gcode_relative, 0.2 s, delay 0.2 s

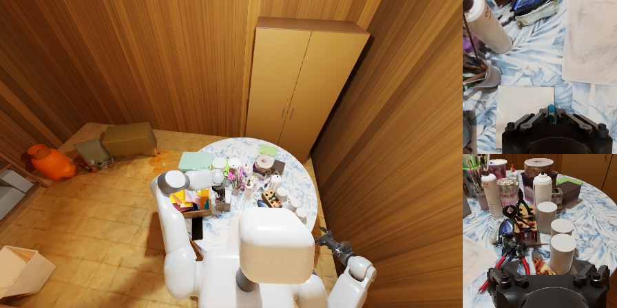R 298 -452 208, 75 31 -59, 39 -92 2, 89. L 495 99 163, -2 -21 -98, -100 8 0, 11. Camera -83 59 1308, 67 0 -74, 2 -100 2

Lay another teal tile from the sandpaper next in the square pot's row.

T2 G91 G1 X0.1 Y0.1 Z-1.1 A0.0 B0.0 C0.0 S0.0
